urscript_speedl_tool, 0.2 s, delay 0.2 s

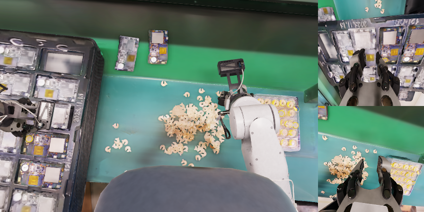R 221 919 237, 0 86 51, 99 -7 12, 38. L -329 843 140, 37 93 7, -13 13 -98, 29. Camera 1028, 0 98 21, 100 0 0

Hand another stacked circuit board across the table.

speedl(in_tool([0.000, 0.000, 0.000, 0.00, 0.00, 0.00]), a=5) # right
rq_move(171) # right
speedl(in_tool([0.100, -0.020, 0.014, 0.38, -0.15, -1.02]), a=5) # left
rq_move(255) # left
